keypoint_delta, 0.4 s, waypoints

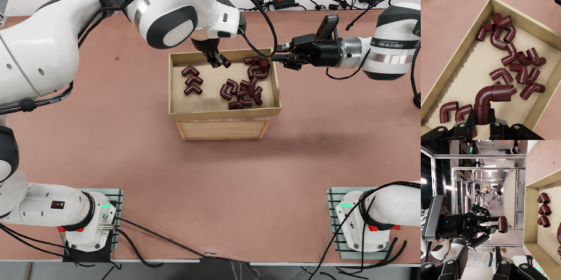R 180 626 477, -100 -1 1, -1 100 -1, 40. L -8 661 478, 13 98 12, 58 3 -82, 22. Camera 1047, -2 95 32, 100 2 0

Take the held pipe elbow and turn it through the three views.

R410518506499495496499504496 L500477499485500519506502478
